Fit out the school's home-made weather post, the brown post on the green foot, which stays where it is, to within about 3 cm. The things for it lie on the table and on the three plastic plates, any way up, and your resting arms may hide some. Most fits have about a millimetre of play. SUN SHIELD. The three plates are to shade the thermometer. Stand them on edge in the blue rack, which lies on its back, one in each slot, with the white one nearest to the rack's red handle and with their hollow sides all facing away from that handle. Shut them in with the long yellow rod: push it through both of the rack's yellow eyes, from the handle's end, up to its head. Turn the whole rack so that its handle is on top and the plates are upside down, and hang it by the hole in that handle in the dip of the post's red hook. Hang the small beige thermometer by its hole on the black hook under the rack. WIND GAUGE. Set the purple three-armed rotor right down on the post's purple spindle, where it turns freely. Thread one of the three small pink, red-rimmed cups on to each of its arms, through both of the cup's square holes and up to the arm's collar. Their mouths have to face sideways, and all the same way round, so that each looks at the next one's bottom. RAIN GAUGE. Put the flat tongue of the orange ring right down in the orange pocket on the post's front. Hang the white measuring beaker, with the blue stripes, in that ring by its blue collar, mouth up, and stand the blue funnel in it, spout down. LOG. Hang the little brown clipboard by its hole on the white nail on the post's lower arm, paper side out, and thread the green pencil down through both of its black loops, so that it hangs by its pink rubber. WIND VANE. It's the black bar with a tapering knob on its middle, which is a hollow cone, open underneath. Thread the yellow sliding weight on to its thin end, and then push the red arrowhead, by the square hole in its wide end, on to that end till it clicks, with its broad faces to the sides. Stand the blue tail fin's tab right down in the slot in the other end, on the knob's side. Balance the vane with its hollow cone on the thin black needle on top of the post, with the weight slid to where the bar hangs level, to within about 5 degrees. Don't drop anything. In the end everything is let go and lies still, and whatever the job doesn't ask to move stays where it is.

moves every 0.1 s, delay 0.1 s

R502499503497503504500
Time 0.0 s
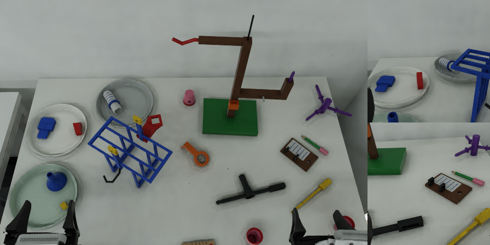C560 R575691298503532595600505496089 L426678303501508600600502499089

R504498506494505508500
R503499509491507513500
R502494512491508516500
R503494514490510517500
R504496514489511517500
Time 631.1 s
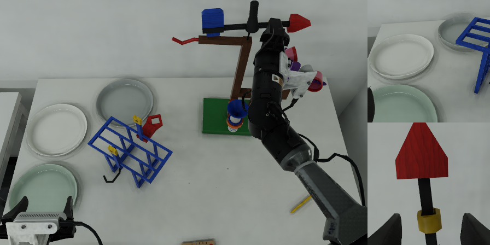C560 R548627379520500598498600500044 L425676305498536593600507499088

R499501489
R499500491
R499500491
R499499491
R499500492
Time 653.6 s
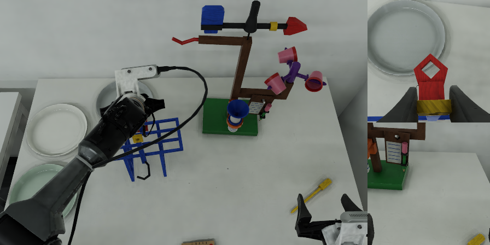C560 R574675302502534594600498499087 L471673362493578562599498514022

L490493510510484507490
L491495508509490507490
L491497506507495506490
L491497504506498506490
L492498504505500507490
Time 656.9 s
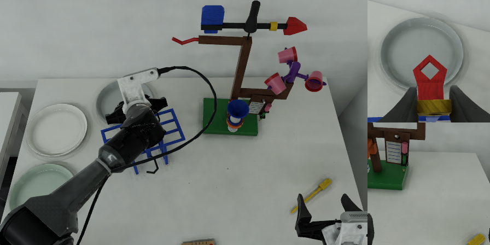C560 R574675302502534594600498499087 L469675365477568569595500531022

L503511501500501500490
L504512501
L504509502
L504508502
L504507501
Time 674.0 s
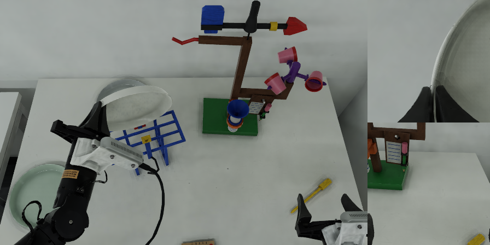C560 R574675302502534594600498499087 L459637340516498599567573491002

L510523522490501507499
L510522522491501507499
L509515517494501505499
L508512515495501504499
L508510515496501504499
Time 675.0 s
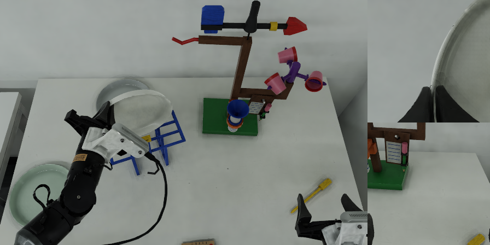C560 R574675302502534594600498499087 L460649348514516598563574479002

L507503515501503503498
L507502512501503503499
L508501510501503503499
L507500508501502502499
L506500508
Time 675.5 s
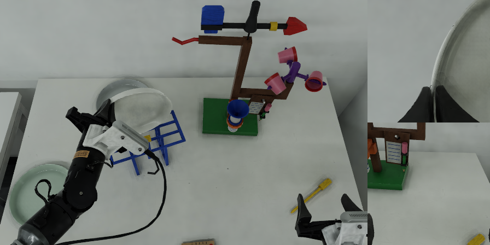C560 R574675302502534594600498499087 L460650350514515598563575479002

L506500508501501503499
L506500508501501503499
L505499506
L503498503
L501498501
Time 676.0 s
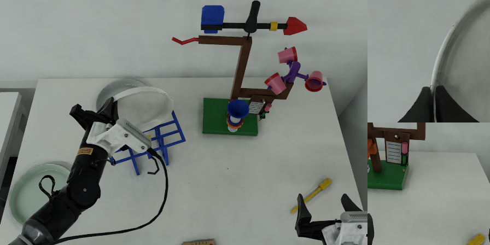C560 R574675302502534594600498499087 L461651352515515598561576479002

hold
hold
hold
L497500503498499498499
L495500505496499497499
L495500505496499497499
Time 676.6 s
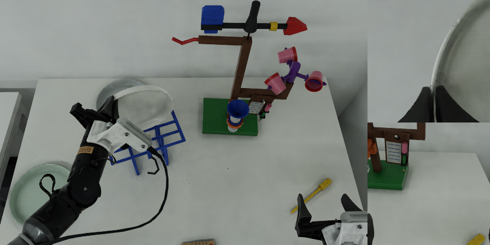C560 R574675302502534594600498499087 L461650352515515598562576479002

L496503505497499498499
L498505506
L498507507499501500499
L499505507
L500503504
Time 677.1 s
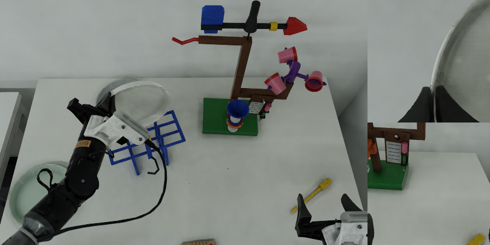C560 R574675302502534594600498499087 L459651355514517598563574478002

L500502501
hold
hold
hold
L500498498
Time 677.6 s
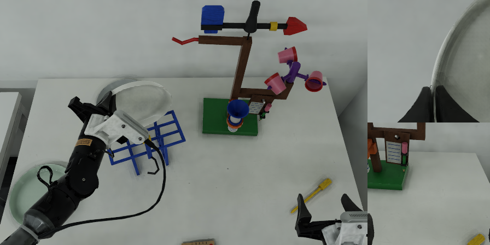C560 R574675302502534594600498499087 L460651356515517597562575477002

L500496496
L500496496
L500496497
L501496497
L501496497
L501495497
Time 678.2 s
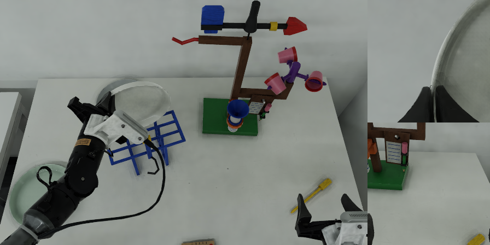C560 R574675302502534594600498499087 L459652356514518597562575477002

L501495497
L500496498
L500498499
hold
hold
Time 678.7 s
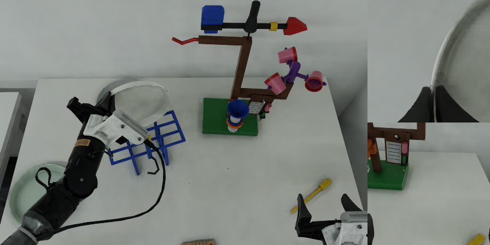C560 R574675302502534594600498499087 L459651355515518597563574477002

hold
L500503500
L499506501499500500499
L499509501498499501499
L498512502498499503499
L498514502498499503499
L498515502498499503499
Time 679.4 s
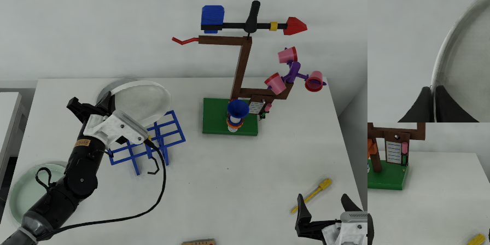C560 R574675302502534594600498499087 L459651355514518597564574477002

L498516502498499503499
L499515502498499503499
L499515502
L499514502
L499515502
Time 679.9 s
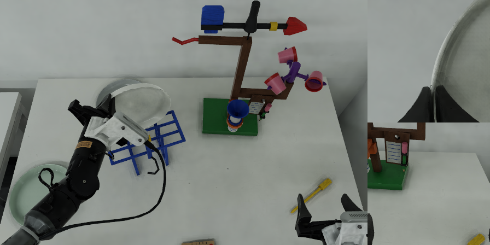C560 R574675302502534594600498499087 L459653355513519597563574477002

L500516502
L500518501499500502499
L500520501
L500519501
L500517501
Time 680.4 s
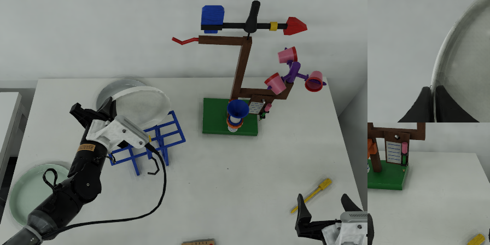C560 R574675302502534594600498499087 L459656355514519597563574477002

L499516501
L499515501
L499515501
L499515501
L498514501500500501499
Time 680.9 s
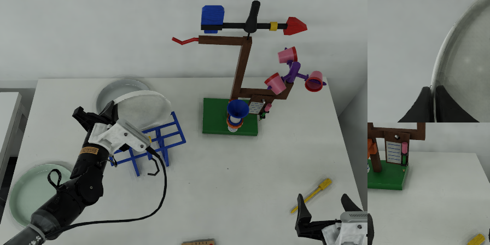C560 R574675302502534594600498499087 L459660355514520597563574476002

L498514501
L498514501
L497514501
L496514501
L496514501
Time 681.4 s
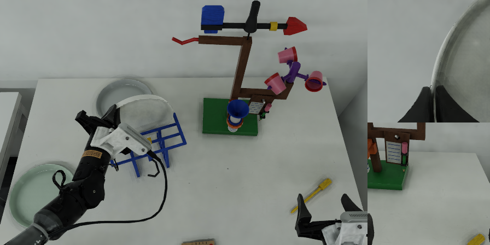C560 R574675302502534594600498499087 L460664355515520597563574475002

L496512502
L496513502
L497513501
L496512501
L497512501
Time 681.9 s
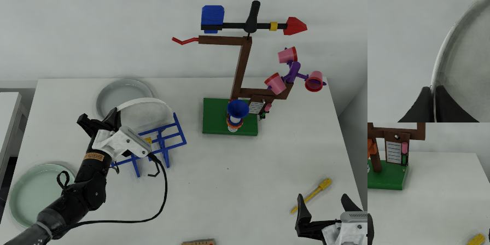C560 R574675302502534594600498499087 L460667355515520597563574475002

L497512501
L497512500
L497512500
L497512500502500501499
L497512500
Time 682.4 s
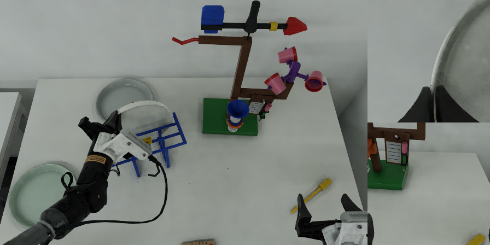C560 R574675302502534594600498499087 L460670355515520597563574475002

L497512501
L497512501
L496512501
L496512500
L495512500
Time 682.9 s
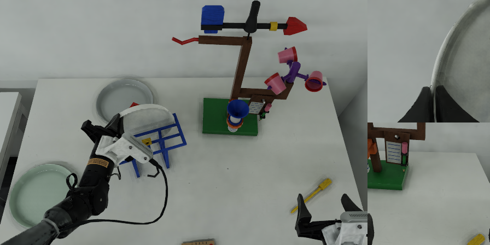C560 R574675302502534594600498499087 L461674355516520597563574474002

L495511500
L495510500
L496510500
L496510500
L496510500
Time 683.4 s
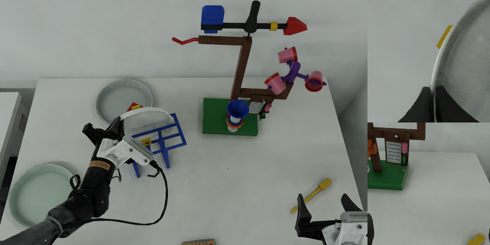C560 R574675302502534594600498499087 L460677355516520597563574474002

L496511500
L496510500
L496510500
L496509499
L496508499
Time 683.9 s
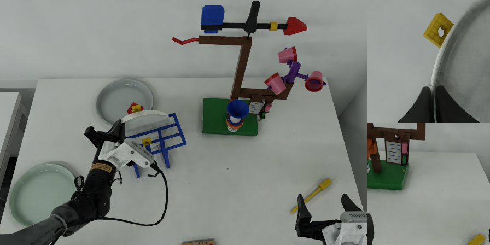C560 R574675302502534594600498499087 L460681355515521597562574474002

L496507500
L496507500
L496502501503499500498
L496496501504499499498
L496495501503499499498
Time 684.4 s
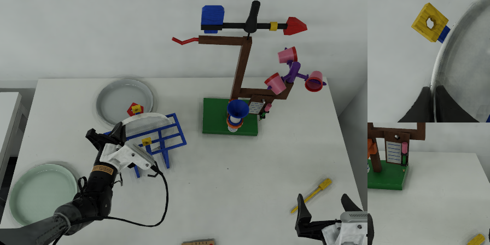C560 R574675302502534594600498499087 L460684355516521597562574474002

L496496500503498499498
L496496500503498500498
L495496500503498500499
L495496501503498500498
L495496501503498500499
L495496500503498500498
L496498500
